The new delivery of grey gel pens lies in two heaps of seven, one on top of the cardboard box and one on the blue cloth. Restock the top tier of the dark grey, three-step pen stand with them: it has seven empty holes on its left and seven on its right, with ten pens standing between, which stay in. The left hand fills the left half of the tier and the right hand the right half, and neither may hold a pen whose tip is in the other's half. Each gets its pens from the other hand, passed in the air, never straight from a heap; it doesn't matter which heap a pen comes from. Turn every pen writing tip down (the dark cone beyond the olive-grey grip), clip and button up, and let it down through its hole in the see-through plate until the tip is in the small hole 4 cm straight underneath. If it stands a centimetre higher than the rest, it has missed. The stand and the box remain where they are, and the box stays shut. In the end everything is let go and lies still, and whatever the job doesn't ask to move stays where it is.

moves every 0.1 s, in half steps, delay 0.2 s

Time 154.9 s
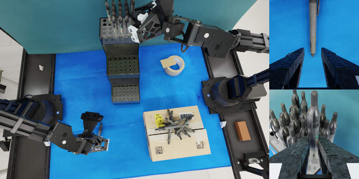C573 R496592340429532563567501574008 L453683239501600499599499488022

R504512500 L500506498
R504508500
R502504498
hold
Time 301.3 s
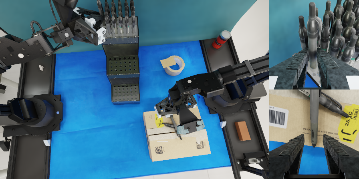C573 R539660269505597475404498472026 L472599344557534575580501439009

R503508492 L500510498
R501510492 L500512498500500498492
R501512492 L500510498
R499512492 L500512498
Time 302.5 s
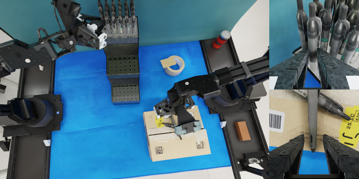C573 R539663268505597475404498473026 L472604344557533575580500439009

hold
hold
hold
hold
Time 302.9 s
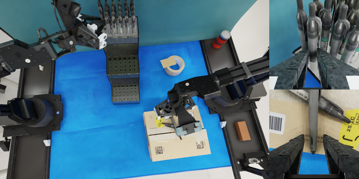C573 R539664268505597475404498472026 L472604344557533575580500439009

hold
R500502498 L500498500502500500514
R502506496 L500498500502498500508
R502506498 L500498500500500500505
R500504498 L504500496
R500504500502500500474 L504496498
R500504500502500500474 L502498498
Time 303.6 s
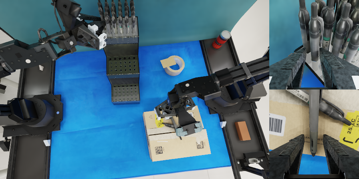C573 R540664267505597475404498472026 L472604344556534576580500440017

R500502500502500500487
R500502500500500500492
R500502500500500500492
R500502500500500500492
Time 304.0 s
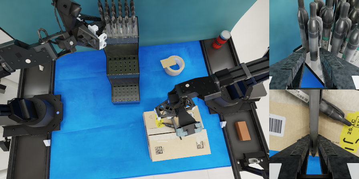C573 R540664267505597475404498472008 L472605344556534575580500440017

R500490502 L493496489
R500478502 L486494480
R495456505502502500492 L477494457
R491434509502504502492 L471498438
R477432511501516510492 L484502428
R470440513500528516492 L501508426498498500500
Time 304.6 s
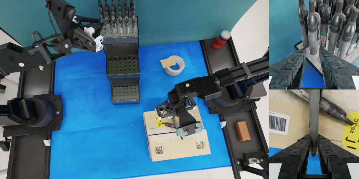C573 R541662268508597477404501472008 L469602339557533575580500440017

R462450518502538520492 L515512441
R458454517501542522492 L525514457500496500500
R455452519499544524492 L526516469500494498500
R455452521497544524492 L530512471
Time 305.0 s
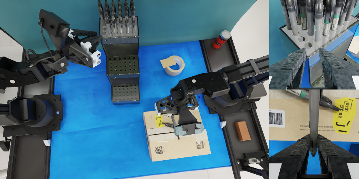C573 R538655269499597478401496488008 L470602326558533575579498439017

R455450523495544526492 L532508468502496496500
R455448525495544526492 L534502468503496494500
R457446523493544525492 L532496466503498492500
R457446523493544525492 L530496465503498492500
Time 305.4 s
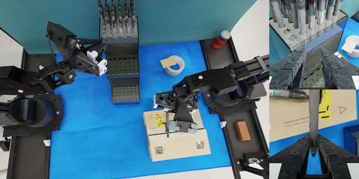C573 R533651271486597479401488510008 L474604321557532576581496441017

R459444523491544525492 L528494467503496492500
R459440525489544527492 L528494465503496490500
R461438526487544527492 L526494465505498491505
R463436526487542527492 L527492463505498489505
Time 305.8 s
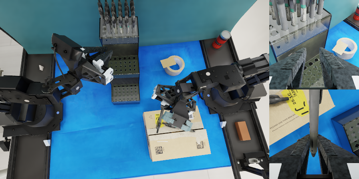C573 R527645273468593481411477539008 L479604314558528577581492442017

R465434526485540526492 L525492463505498489500
R465434526485540528492 L525488461505498489500
R465428526481540528492 L523488460505500489500
R469426527481540528492 L521488460506500487500
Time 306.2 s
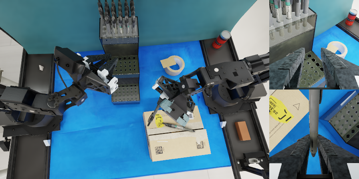C573 R522638276453587483426472561008 L483603307559523577581488442021

R470426529479538528492 L521488460504500486500
R471424527478538530492 L521488458504500486500
R473420527476536531492 L519486458506500487500
R475420527476536531492 L515486459506500485500
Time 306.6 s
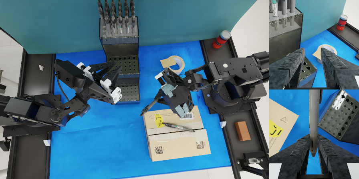C573 R519631278442580485443473578008 L486602301561518577579483441021

R479420528474534529492 L515486459506500485505
R481422526472532529492 L513486457504502484505
R485418526472530529492 L513486457504502484500
R485414526472530531492 L511486457504502484500
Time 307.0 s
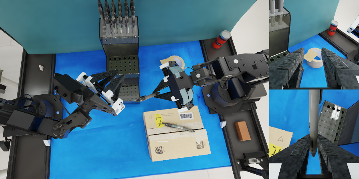C573 R515620280427567487466481592008 L489600292563511577577477440024

R481420524472526529492 L511484457504502484500
R475424523475524527492 L509482455504502482500
R455438519484516520492 L509484457504502482500
R436450511492510515492 L509484459504502482500
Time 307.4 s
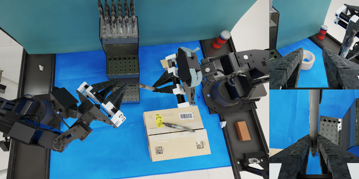C573 R513610282418556489483496599008 L491598284566505575573471438026

R443466509499506510492 L518486480504502486500
R459470509499504508492 L526488501503502490500
R476472513499504508492 L531490524501500494500
R486472514499504508492 L528492534
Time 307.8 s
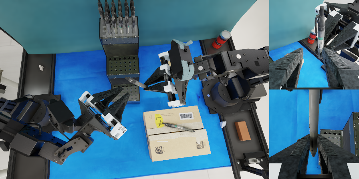C573 R506607282415551489488500599008 L493596278568499573568466436026

R490474515499504508492 L526496535
R490474513499504508492 L521494529
R490472513501502508492 L515492524
R490474513499504506492 L510494517
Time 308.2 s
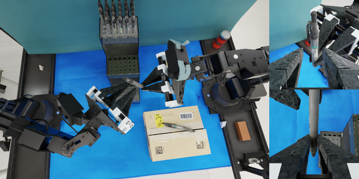C573 R505606282415551490488500599008 L498596282569498573568465435026

R493482511 L510494517
R497488506 L512496518
R500496504 L512494521
L512494521
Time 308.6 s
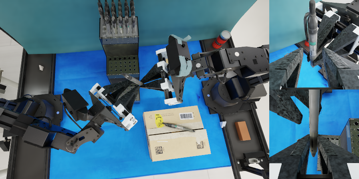C573 R504604284413549490489500599008 L500596284569498573568465435026

L508494517
L504494515
L503494510
L501494510
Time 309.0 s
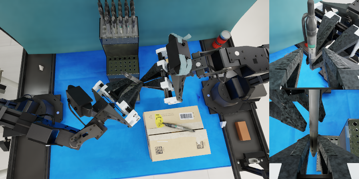C573 R503603284413549491490500599008 L501596285569498573568465435026

L501496508
L499494508
L499494508
L499498506
L500498504
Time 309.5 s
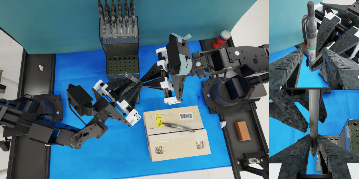C573 R503603284413549491490500599008 L502595286568498573568465435026

hold
hold
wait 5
L500500498500500500474
L500500498500500500474
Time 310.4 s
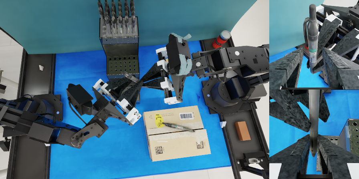C573 R503603284413549491490500599008 L502595287568497573568465436026

L500500500500500500487
L500500500500500500493
L500500500500500500493
L500500500500500500493
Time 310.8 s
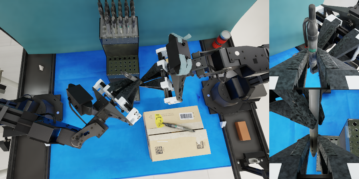C573 R503603284413549491490500599008 L502595287568497574568465436008

hold
hold
R500498498502498502515
R500498498500500502515
R500500500500500500511
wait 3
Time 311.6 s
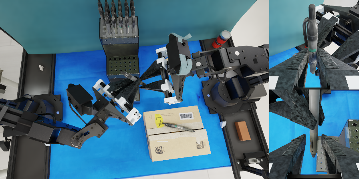C573 R503603284413548491490500599021 L502595287568497574568465436008

hold
R514492502
R528486501
R543486497496500496500 L494502513500498504493
R551500492493500489500 L489502527499494510493
R545536475489500477500 L478502554498490518493
R534564464486500468500 L467496573495488522493
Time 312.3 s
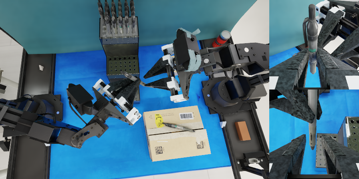C573 R507601285413549491490500600021 L502595287568497574568465436008

R522560466489500475500 L471492561496492516493
R522562466487500472500 L469496561494492517493
R525574463486500466500 L465498562493494521493
R520564468489500473500 L470498553494494517493
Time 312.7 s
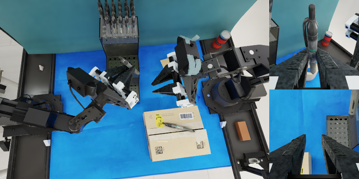C573 R513607281421560488492510599021 L498596298562507578577474441008

R526564467491502471500 L463494556494494515493
R530568463490502467500 L459494558494496519493
R528560467491500471500 L464494548494498515493
R532562469492500469500 L460492552494498513493
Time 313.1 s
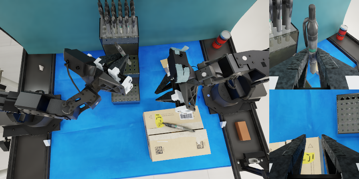C573 R517616276431571484496518598021 L492596307558517580581482445008

R538566466492502465500 L454490553494502517493
R534556470493502471500 L458492545494500513493
R538558468496502469500 L454488545495502511493
R546562469494504465500 L450490545494506515493
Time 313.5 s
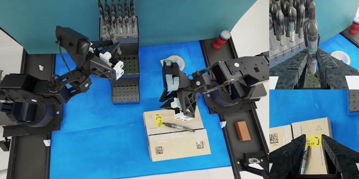C573 R522625272444580481501524597021 L485594317555525580583489446008

R539554472496502469500 L457490537495504511493
R543550473496502469500 L453488539497504510493
R552554470496502463500 L450482534499508510493
R545548475498502470500 L459482527499508506493
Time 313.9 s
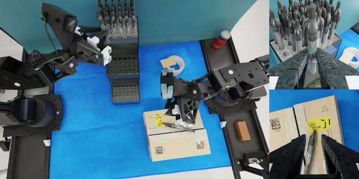C573 R528632267457588479508527596021 L477591324554531578583495445008

R551548474498502468505 L470490533498506504493
R555548474498504466505 L482498530499506506493
R549542478500502470500 L491498527
R543536481501500472500 L501500522
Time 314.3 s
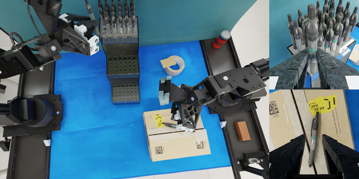C573 R535639264472593477516528595024 L470588330555533576581500442008

R542532483501500474500 L514502522
R540530485501502476500 L520508522
R536526486502500480500 L518510520
R531524490502500482500 L516508516
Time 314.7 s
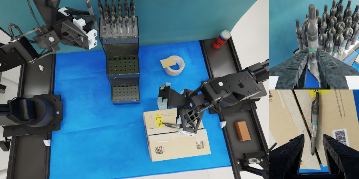C573 R541643261485596477521526594025 L469588334555534576581500441008

R525520491502500486500 L513504512
R523518493501500488500 L511504511
R525520493502500486500 L511506511
R525518493502498486500 L513506514
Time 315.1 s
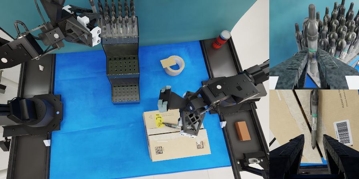C573 R544645259492597477525524594025 L471589337555534576581500441008

R527520491502498486500 L515506512
R523518493501500488500 L511506509
R517514494501500492500 L509504505
R513512495501498494500 L508502503
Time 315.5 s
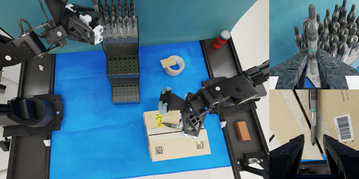C573 R547646259496597477526523594025 L472590339555534576581500441008

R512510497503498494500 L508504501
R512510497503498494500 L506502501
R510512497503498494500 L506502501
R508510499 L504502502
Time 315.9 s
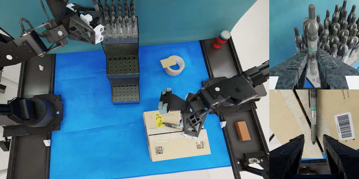C573 R547647258497597477527523594025 L473590339555534576581500441008

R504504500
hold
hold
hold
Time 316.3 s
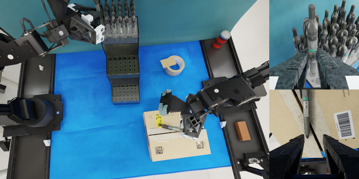C573 R548648258499598478527521594025 L473590339556534576581500441008

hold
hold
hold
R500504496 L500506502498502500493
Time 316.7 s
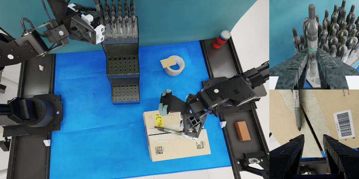C573 R549648258500598478527521594025 L473590339556534576581500441008

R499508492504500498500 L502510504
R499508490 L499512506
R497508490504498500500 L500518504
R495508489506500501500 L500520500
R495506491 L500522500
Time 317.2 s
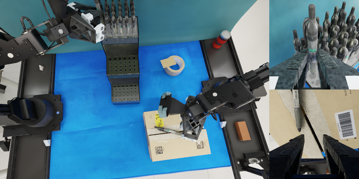C573 R549650257501598480527519594025 L473590340557533575580499440008

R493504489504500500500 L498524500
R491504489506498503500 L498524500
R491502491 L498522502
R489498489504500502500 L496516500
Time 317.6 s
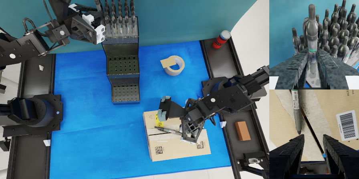C573 R549652256503599484527514595025 L474591340557533575580500440008

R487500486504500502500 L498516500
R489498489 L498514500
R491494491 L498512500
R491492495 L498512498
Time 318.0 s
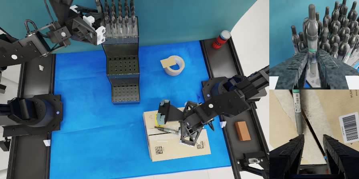C573 R549654254504599487527511596025 L474592340557533575580500440008

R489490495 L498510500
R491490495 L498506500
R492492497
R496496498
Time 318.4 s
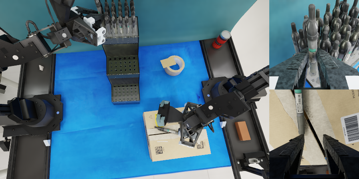C573 R549654254504599488527511596025 L474594340557534575580500440008

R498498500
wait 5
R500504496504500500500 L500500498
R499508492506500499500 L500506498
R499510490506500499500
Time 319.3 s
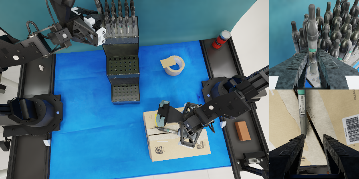C573 R548654253502599487527511596025 L473594340556534575580500440008

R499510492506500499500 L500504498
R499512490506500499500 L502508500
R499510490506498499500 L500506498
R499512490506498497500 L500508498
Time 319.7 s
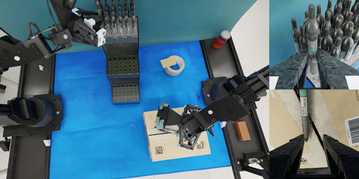C573 R548655252502599490528509596025 L473595340556535575580500440008

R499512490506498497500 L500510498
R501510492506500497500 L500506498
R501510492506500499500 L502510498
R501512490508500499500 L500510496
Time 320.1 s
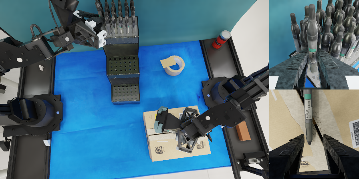C573 R547657250504600493527505596025 L473597340556535575580500440008

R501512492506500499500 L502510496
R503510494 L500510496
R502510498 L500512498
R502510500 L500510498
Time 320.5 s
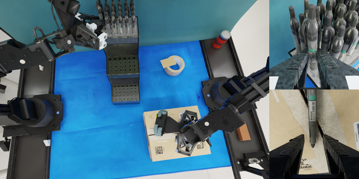C573 R547658249504600497528502596025 L473600340556535575580500440008

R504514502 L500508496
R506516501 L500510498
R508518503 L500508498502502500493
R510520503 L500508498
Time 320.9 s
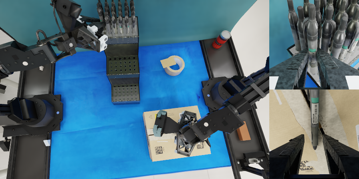C573 R546659248503600496528503596025 L473602340556535575580500440008

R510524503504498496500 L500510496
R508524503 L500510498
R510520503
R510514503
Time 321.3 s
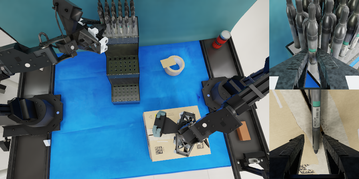C573 R546661248503600496528503596025 L473604340556535575580500440008

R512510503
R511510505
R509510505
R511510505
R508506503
